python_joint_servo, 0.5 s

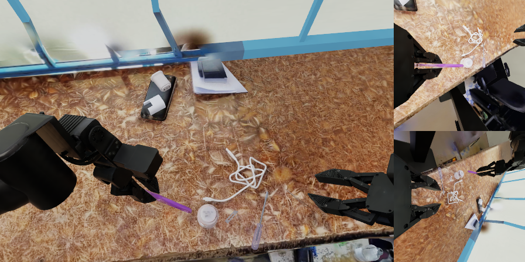R joints -2 -43 -4 -128 0 46 80, 396 -199 129, 21 68 -70, 96 -29 0, 44. L joints -23 64 -32 -139 -1 49 -80, 308 167 90, -9 -40 -91, -99 16 2, 14. Camera 165 22 740, 45 11 -89, 23 -97 0
right.servo_j([-0.041, -0.748, -0.072, -2.230, -0.005, 0.806, 1.403])
right.gripper.move(0.044)
left.servo_j([-0.398, 1.111, -0.552, -2.423, -0.021, 0.851, -1.395])
left.gripper.move(0.014)

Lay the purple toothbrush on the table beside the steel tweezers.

right.servo_j([-0.079, -0.754, -0.053, -2.212, -0.017, 0.797, 1.422])
left.servo_j([-0.893, 0.627, -0.984, -2.134, -0.234, 1.045, -1.525])
left.gripper.move(0.000)
